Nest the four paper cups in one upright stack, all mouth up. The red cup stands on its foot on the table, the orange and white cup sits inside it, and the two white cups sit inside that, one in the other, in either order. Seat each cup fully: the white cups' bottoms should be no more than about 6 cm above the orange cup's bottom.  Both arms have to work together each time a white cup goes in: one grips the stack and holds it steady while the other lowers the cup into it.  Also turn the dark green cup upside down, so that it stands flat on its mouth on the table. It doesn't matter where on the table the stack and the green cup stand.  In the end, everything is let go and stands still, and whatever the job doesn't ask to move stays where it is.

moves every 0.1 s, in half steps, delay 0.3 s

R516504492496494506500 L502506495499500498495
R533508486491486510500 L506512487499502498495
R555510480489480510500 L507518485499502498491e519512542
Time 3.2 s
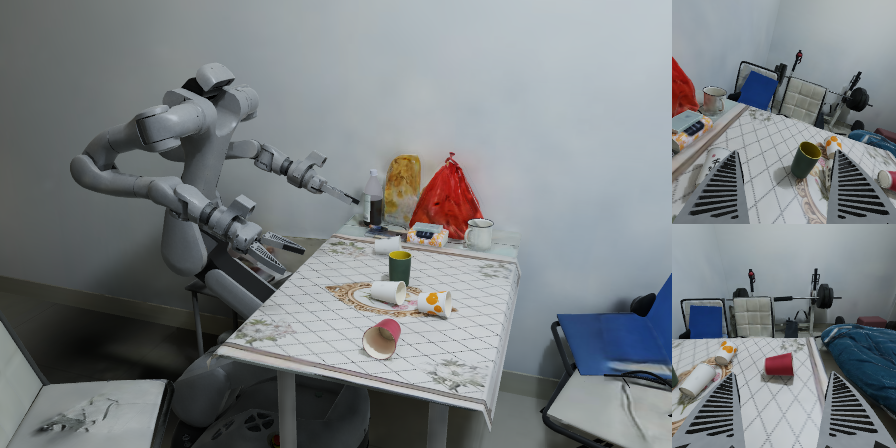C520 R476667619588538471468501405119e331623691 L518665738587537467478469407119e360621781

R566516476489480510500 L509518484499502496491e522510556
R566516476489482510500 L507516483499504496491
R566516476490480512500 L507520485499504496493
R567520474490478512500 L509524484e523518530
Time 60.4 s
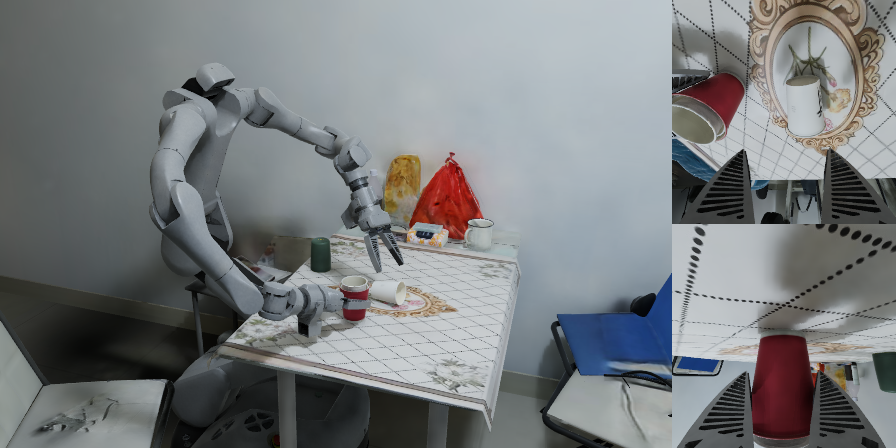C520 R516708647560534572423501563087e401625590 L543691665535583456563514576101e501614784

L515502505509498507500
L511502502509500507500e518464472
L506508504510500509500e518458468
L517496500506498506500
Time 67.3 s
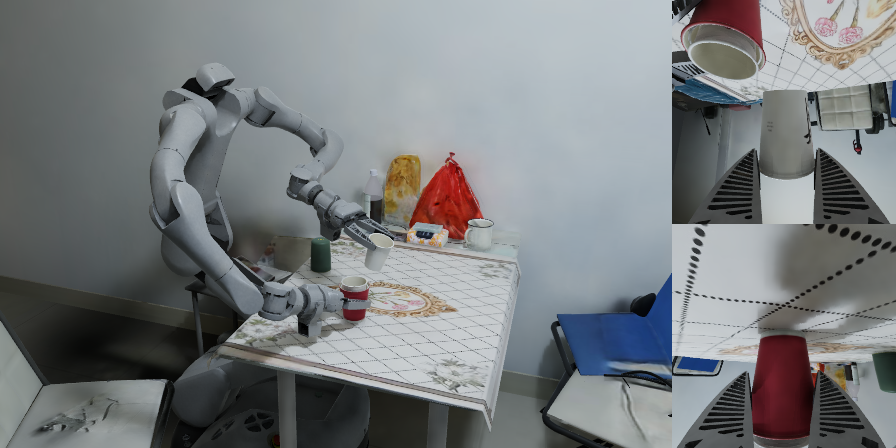C520 R516708647560534572423501563087e401625590 L534665650572528437566500576075e498621783

L462506488491500486500
L459508487492500488500
L469504490492500490500e454550495
L476506492494500494500e451548505
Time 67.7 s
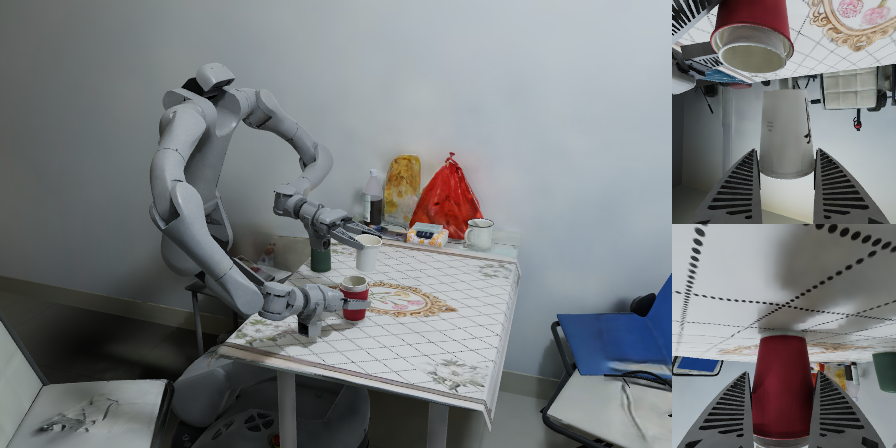C520 R516708647560534572423501563087e401625590 L525664646575512435566500575075e491634780

L476524498497500497500
L482518496
L486510497499500496500
L488506496e469524503
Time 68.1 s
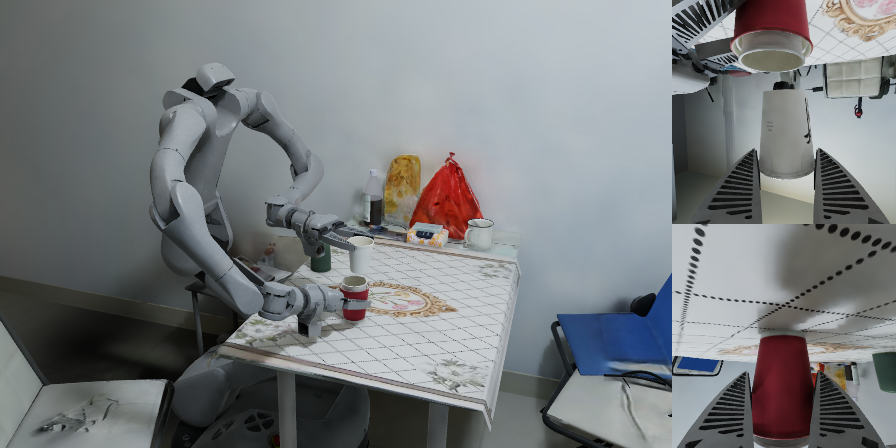C520 R516708647560534572423501563087e401625590 L520664644575504434566499575075e484642779

L489508498497498499500e464526506
L485516499497500499500
L489510498
L496502499
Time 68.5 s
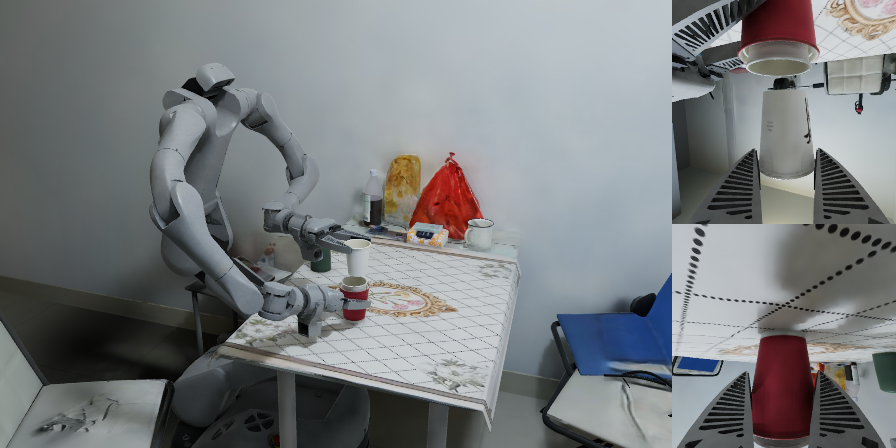C520 R516708647560534572423501563087e401625590 L518665644576501435565498576075e480645778

L495500498e489508500
L496500499e490508501
hold
hold
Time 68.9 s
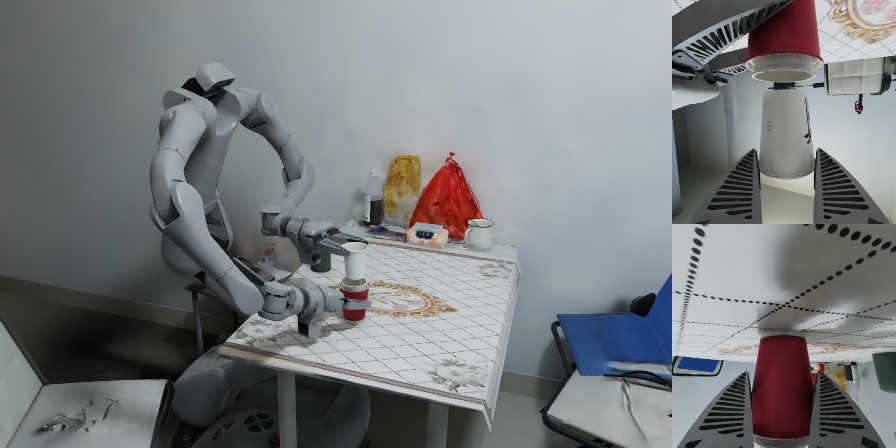C520 R516708647560534572423501563087e401625590 L517667643575500434566499575075e477647779

hold
hold
hold
hold
L500502500499500496500
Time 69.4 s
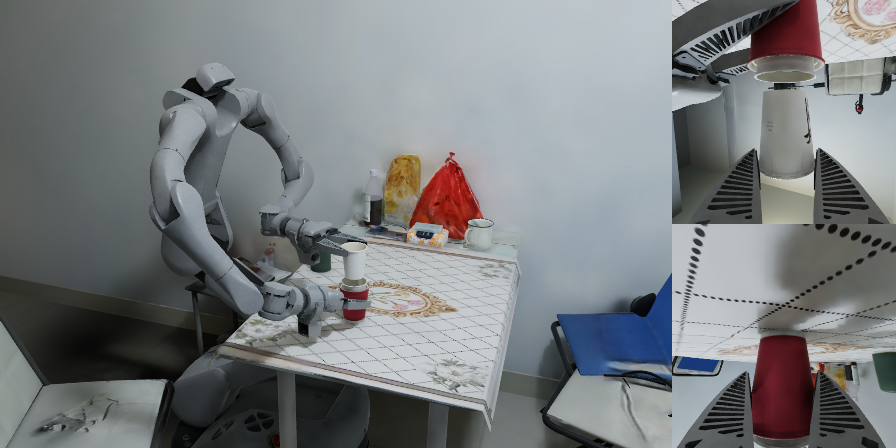C520 R516708647560534572423501563087e401625590 L516667644575500434566499575075e476648779

L500506500495498491500
L499512498495500491500
L497514499495500491500
L497528499496500495500
L496548499
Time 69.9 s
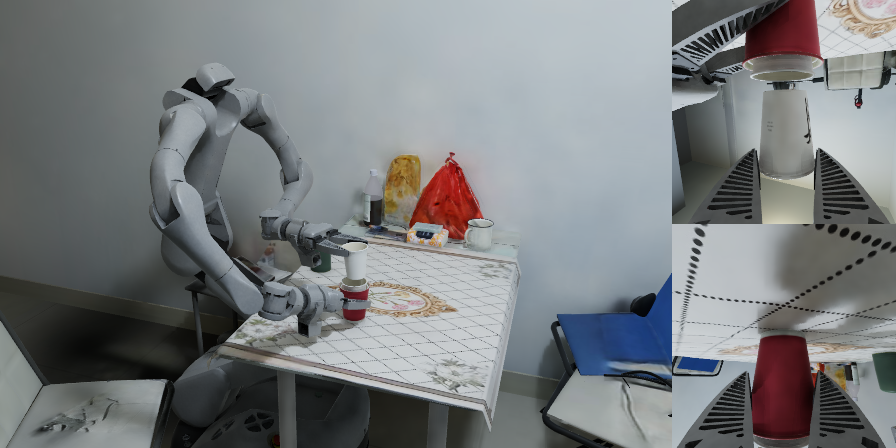C520 R516708647560534572423501563087e401625590 L517668644576495435565497576075e475649778

L496550499
L496550499
L496556501
L496556501506500504500
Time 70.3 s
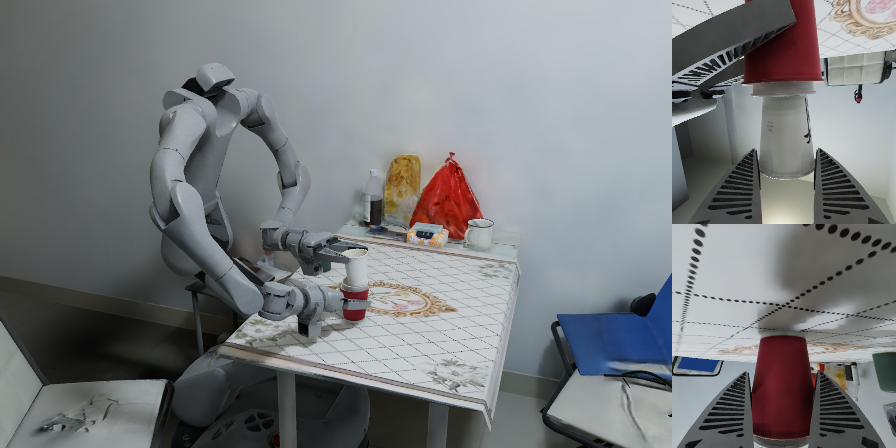C520 R516708647560534572423501564087e401625590 L517672643575490435565497576075e473651775

R494498508 L499550503506500504500
R492496513 L499542504506500504500
R492494513 L500542506506498504500
R492494513 L500542506506498504500
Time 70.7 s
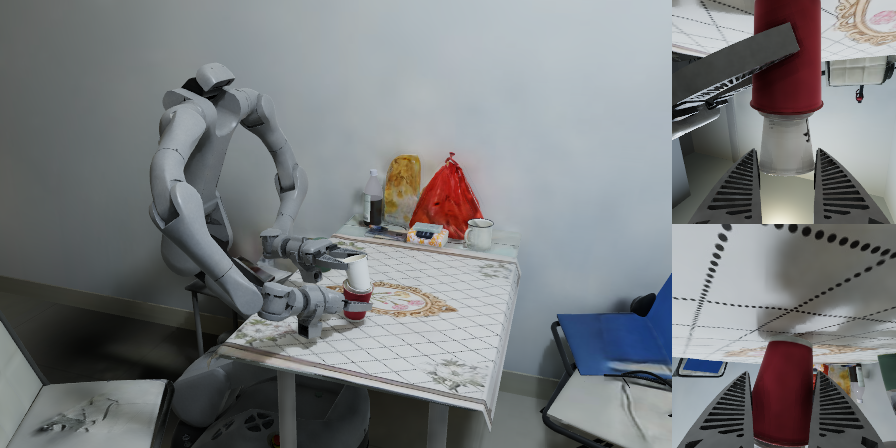C520 R517709645561535571424501565086e401625590 L516677643575489435565498576075e471653773

R492494513 L500542506
R499494509500498500507 L499528504503500501507
R505492502 L498514501
R508492497 L497512499498500501507
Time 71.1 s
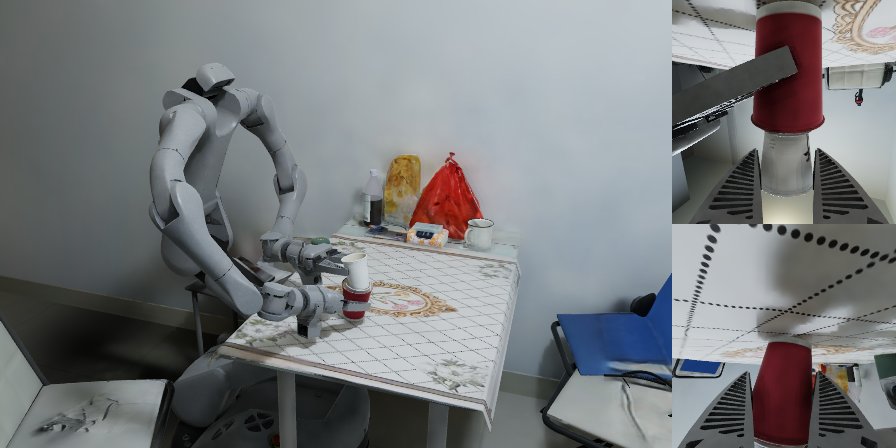C520 R516709646560535572423500564084e401625590 L517682643575491435565497576071e470654772

R509488497501500496507 L496508499498500501532
R509488497 L496504499501500502533
R508488499 L497500499501500502520e509496497
R509488501501500497494 Le509496495
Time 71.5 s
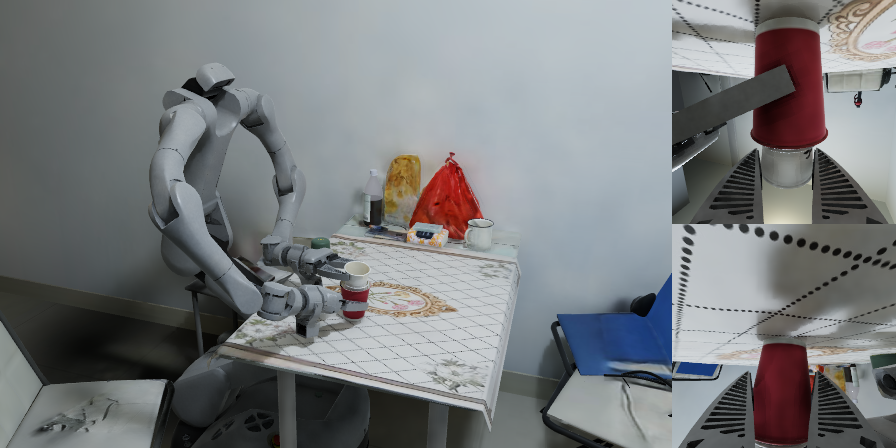C520 R515709648559536572423499564081e400625590 L517685644576491435565497576076e470654771

R509488501501500497495 L505498502
R508488499501500497494 L503500503
R510488499499502498495
R510488499499502498495
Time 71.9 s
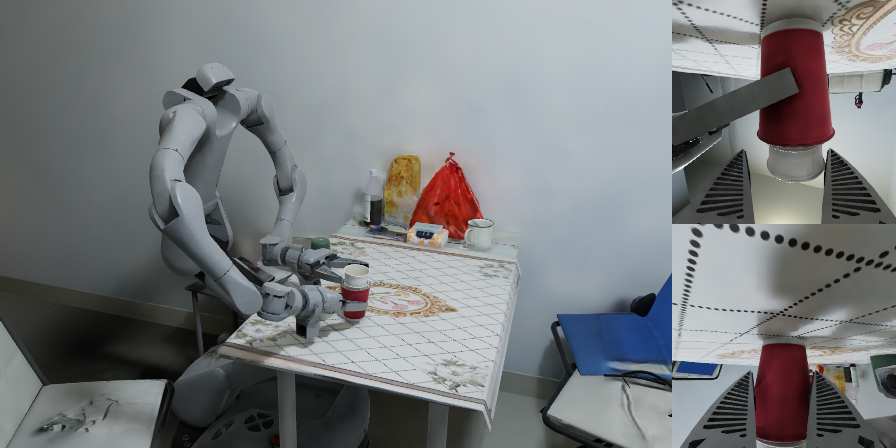C520 R515709647559536572423499563077e400625590 L516685643575492435565496576102e470654770

R509490497499500496507
R509490497
R510490499
R510488499
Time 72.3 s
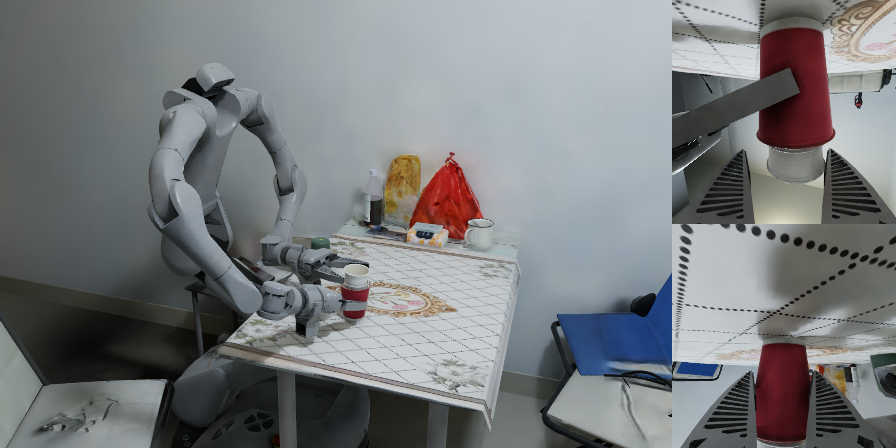C520 R515709648559536572423499564075e400625590 L516685643576492435565497576102e470654770

R510488499
R508488499
R508490499
R510488499501500496540 L494500508498502501500
R510488499501500497540 L490498519498504501500
R508488499501500497527 L483496523498506501500
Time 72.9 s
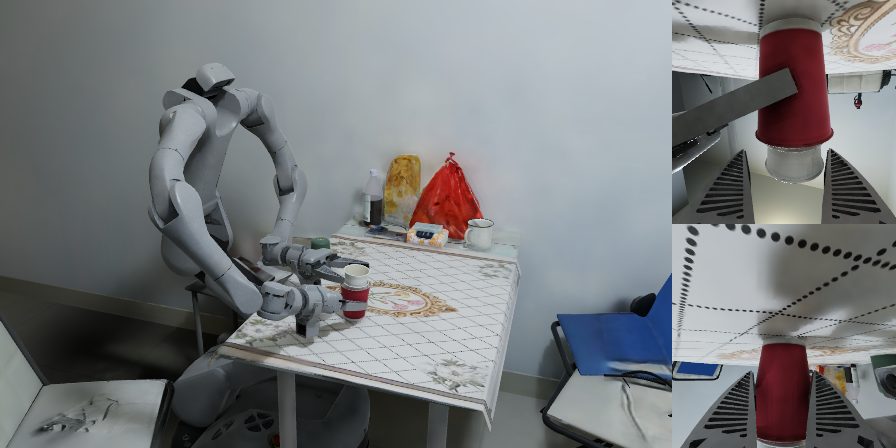C520 R515709648559536572423499564075e400625590 L516685643576492435565497576102e471654770

R510488499501500497507 L477496525496506501500
R495478480 L470492528496508501500
R485470465501500496500 L466490529497510503500
R493470469500502494500 L478492521499506503500
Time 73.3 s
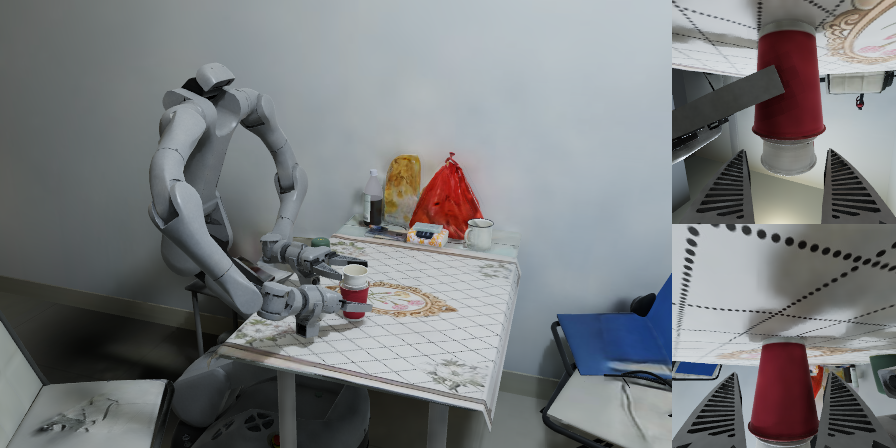C520 R515709648559536572423499563115e400625590 L515685647574492433567499575102e471653774

R497470473500502494500 L484494514498504501500
R493468475502500493500 L484494510498504501500
R493468475 L484494508498506501500
R498472477 L486494507
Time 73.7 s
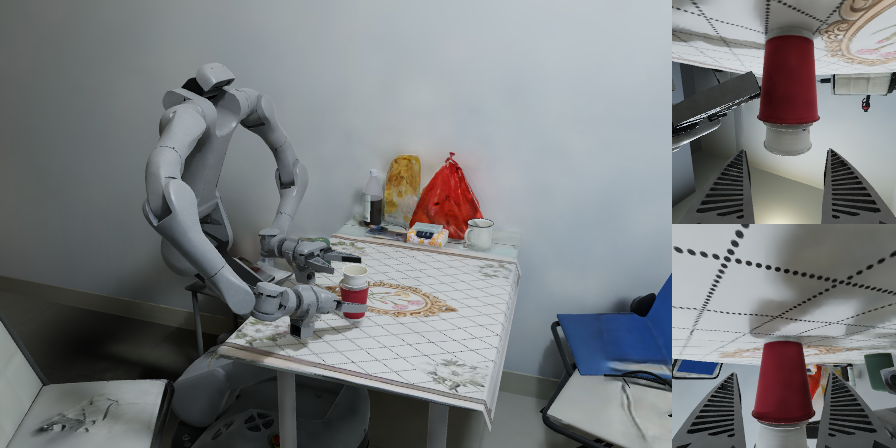C520 R511707643559536573422500563116e397623589 L510683652571492430570502571102e471651780

R500474481 L489496506
R503474484 L489496504
R508476487 L491498503500502500500
R509476488 L492498503
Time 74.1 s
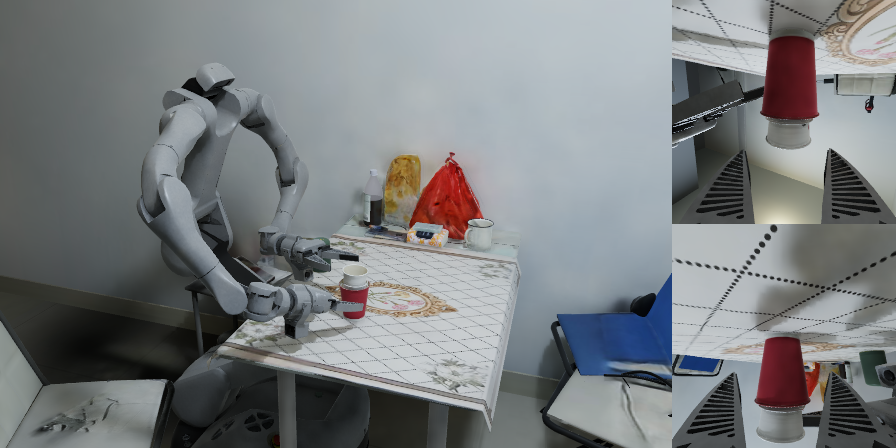C520 R507705640559535573422500563116e395621588 L508682653570492429572503570102e471650783

R509474488500500494500 L492498503498504501500
R509474488500500494500 L492498501
R509474488 L494500502
R512478492 L496500501
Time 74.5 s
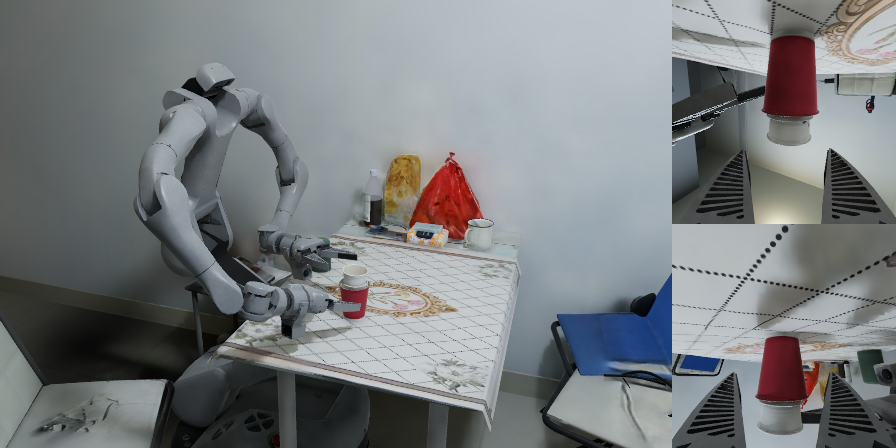C520 R506704638559535573422500563116e393620588 L507682654569491428572504569102e471650784

R515480495 L496500501
R516480496 L496502499
R516480496 L496502499
R516480496
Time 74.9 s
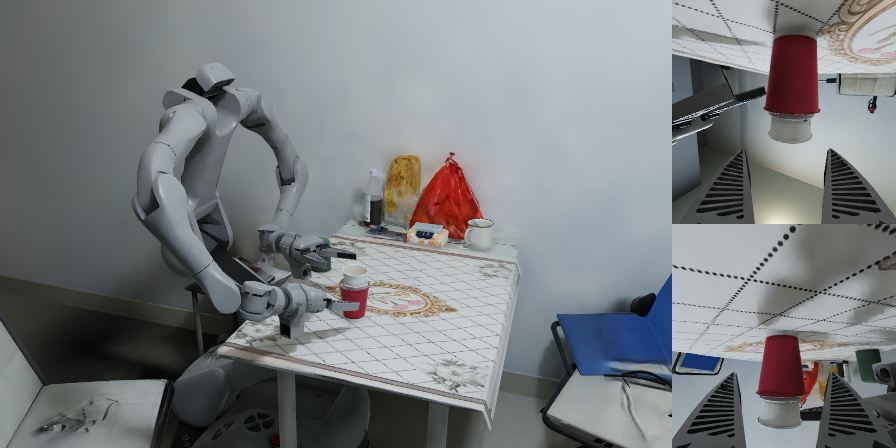C520 R505703637558535573422501562116e392619588 L506681655568491428573504568102e471650784

R516480496
R515482495
R509488497
R506494498
R506494498
R506494498
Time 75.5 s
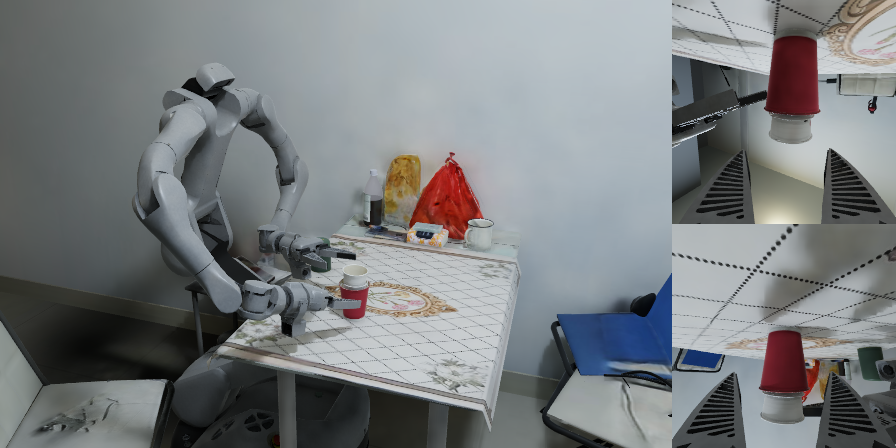C520 R506701636559534573422502563116e393619588 L506681655568491428573504568102e471650785

R506494498
R506494498
R506494498
R504496499
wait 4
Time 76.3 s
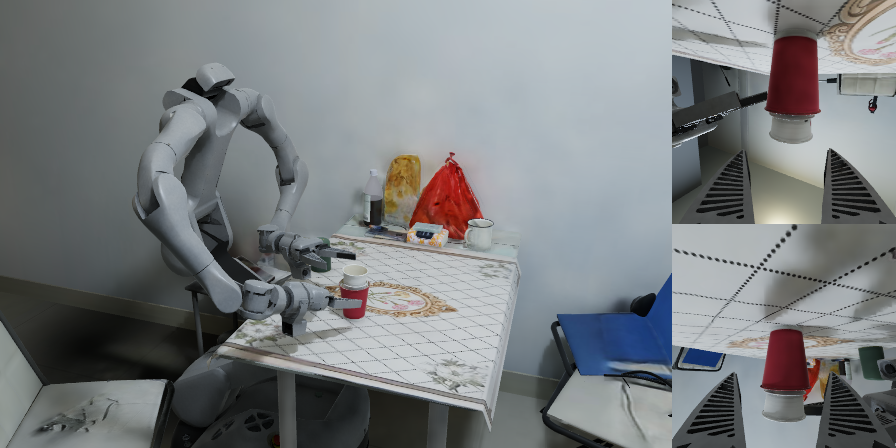C520 R506700636559534573422502563116e393619588 L506681655568491427573504568102e471650785

hold
hold
hold
hold
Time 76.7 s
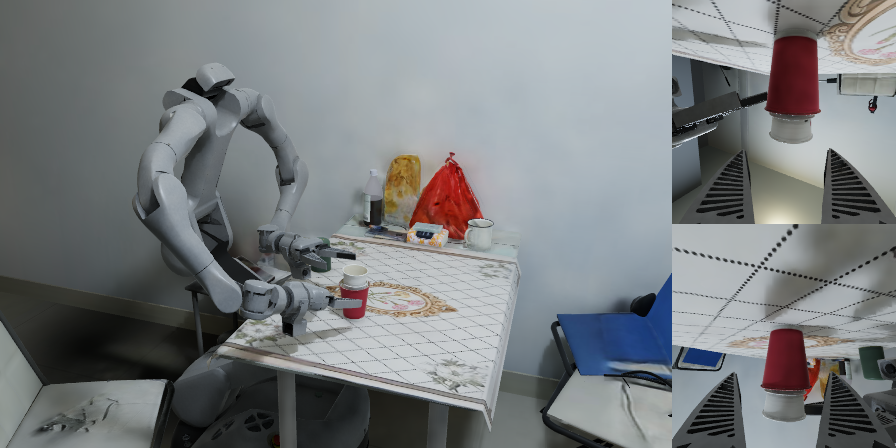C520 R507700636560534573422502563116e393619588 L506681655568491427573504568102e471650785

hold
hold
hold
hold
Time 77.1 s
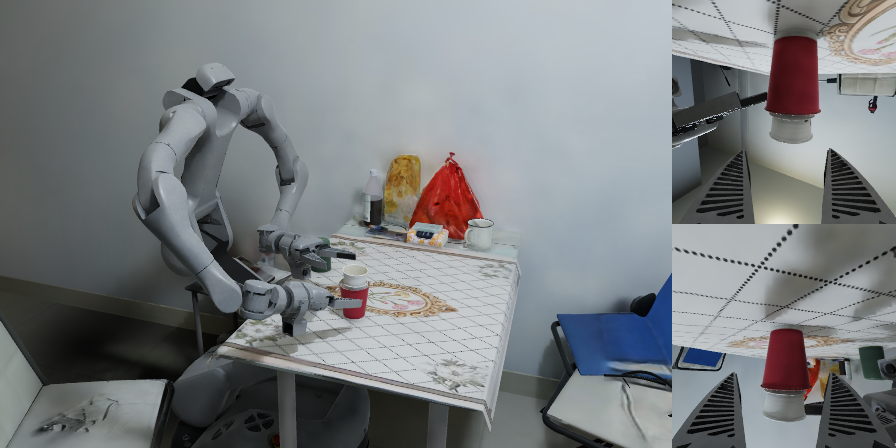C520 R507700636560534573422502563116e393619588 L506681655568491427573504568102e471650785

hold
hold
hold
hold
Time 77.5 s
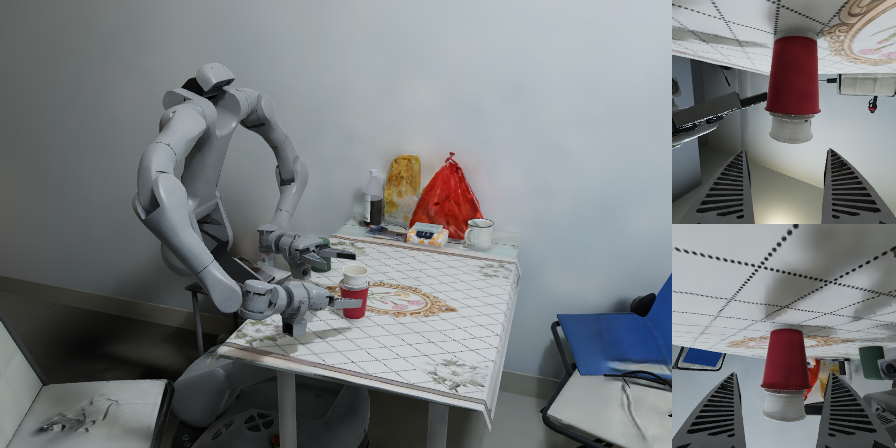C520 R507700636560534573422502563116e393619588 L506681655568491427573504568102e471650785

done
